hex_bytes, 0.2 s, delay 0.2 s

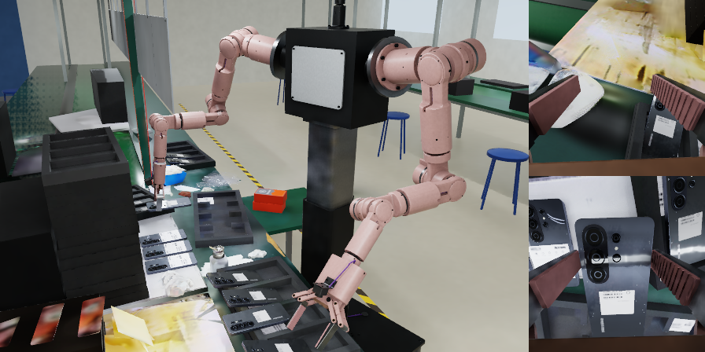R -423 746 1692, -11 99 -3, -31 -1 95, 79. L 80 657 799, -56 68 -48, -64 2 77, 81. Base. Camera 849, 0 34 94, 100 0 0

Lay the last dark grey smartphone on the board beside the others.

81E7C89C38007DF7F933880080080080080080001E800800800
